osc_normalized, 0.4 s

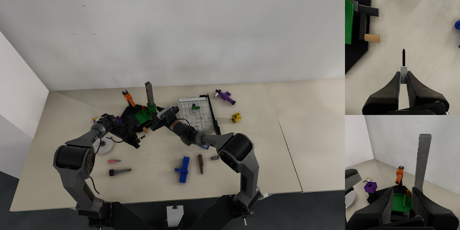R 408 53 167, 74 64 -21, 65 -76 -3, 30. L 312 154 56, 5 -40 -92, -80 -56 20, 9. Camera -130 5 992, 53 -3 -85, -6 -100 0

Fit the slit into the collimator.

[0.000, 0.000, 0.000, 0.000, 0.000, 0.000, 0.41, 0.176, -0.027, 0.082, -0.139, 0.141, 0.407, 1.00]
